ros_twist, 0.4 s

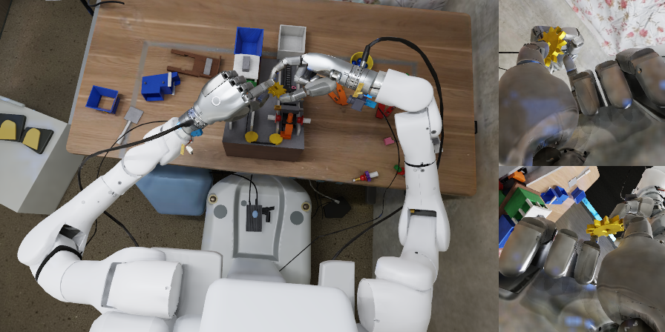R 432 -2 367, -46 75 -48, -89 -42 19, 44, tips -65 -135 237, -63 -192 239, -29 -143 139, -8 -144 134, 11 -149 126. L 426 27 375, 64 -62 -45, 40 -23 89, 26, tips -63 149 220, -62 184 221, -33 153 124, -12 156 120, 8 161 112. Camera 107 43 1037, 20 2 -98, 8 -100 0

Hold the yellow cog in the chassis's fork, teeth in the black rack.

right_twist: {linear: {x: 0.000, y: 0.000, z: 0.000}, angular: {x: 0.00, y: 0.00, z: 0.00}}
right_gripper: {position: 0.000}
right_thumb: {thumb_x: 0.000, thumb_y: 0.000, thumb_z: 0.000}
right_index: {index_x: 0.000, index_y: 0.000, index_z: 0.000}
right_middle: {middle_x: 0.000, middle_y: 0.000, middle_z: 0.000}
right_ring: {ring_x: 0.000, ring_y: 0.000, ring_z: 0.000}
right_little: {little_x: 0.000, little_y: 0.000, little_z: 0.000}
left_twist: {linear: {x: 0.010, y: -0.008, z: -0.005}, angular: {x: 0.01, y: 0.00, z: 0.00}}
left_gripper: {position: 0.028}
left_thumb: {thumb_x: 0.000, thumb_y: 0.000, thumb_z: 0.000}
left_index: {index_x: 0.000, index_y: 0.000, index_z: 0.000}
left_middle: {middle_x: 0.000, middle_y: 0.000, middle_z: 0.000}
left_ring: {ring_x: 0.000, ring_y: 0.000, ring_z: 0.000}
left_little: {little_x: 0.000, little_y: 0.000, little_z: 0.000}
